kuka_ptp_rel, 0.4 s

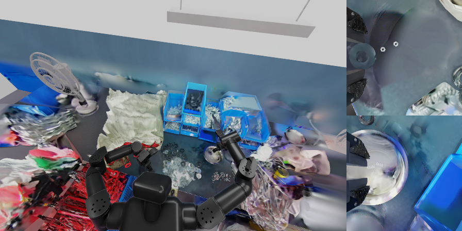R joints -96 -63 100 -72 -65 67 29, 506 -489 137, 19 7 -98, 35 -94 0, 21. L joints -76 37 -90 -93 132 69 57, 366 133 48, 0 0 -100, -64 -77 0, 45. Camera -48 -65 1234, 66 -2 -75, 1 -100 3

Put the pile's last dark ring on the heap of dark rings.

R: GRIP(20.9)
L: PTP_REL {A1 -0.27, A2 -7.42, A3 1.30, A4 6.63, A5 -1.48, A6 -4.78, A7 -0.74}
L: GRIP(39.2)
